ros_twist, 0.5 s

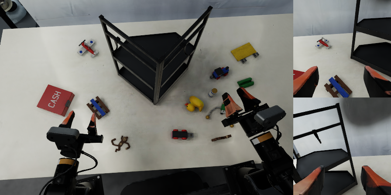R 257 -216 280, 95 31 -7, 28 -92 -27, 56. L 244 259 209, 94 -18 -30, -19 -98 1, 66. Camera 73 59 874, 31 -2 -95, -8 -100 -1

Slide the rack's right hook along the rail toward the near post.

right_twist: {linear: {x: 0.080, y: 0.074, z: 0.020}, angular: {x: -0.14, y: -0.12, z: 0.29}}
right_gripper: {position: 0.040}
left_twist: {linear: {x: 0.045, y: -0.105, z: 0.039}, angular: {x: -0.06, y: -0.10, z: -0.33}}
left_gripper: {position: 0.053}
